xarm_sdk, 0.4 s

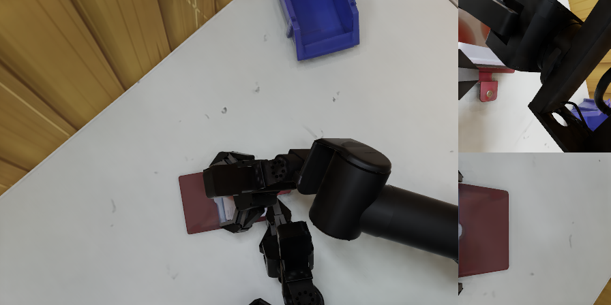R 349 -64 18, 33 52 -79, 85 -53 0, 97. L 263 -125 21, 70 -44 -57, -53 -85 0, 0. Camera 248 1 983, 15 -14 -98, -67 -74 0
right.set_servo_cartesian([349.5, -64.0, 18.1, 179.7, -37.8, 58.2])
right.set_gripper_position(772)
left.set_servo_cartesian([263.2, -124.8, 21.1, 179.7, -55.6, -31.7])
left.set_gripper_position(0)

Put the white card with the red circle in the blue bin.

right.set_servo_cartesian([347.8, -64.7, 11.4, 179.6, -37.8, 57.9])
right.set_gripper_position(713)
left.set_servo_cartesian([261.6, -123.6, 18.2, 180.0, -55.0, -32.1])
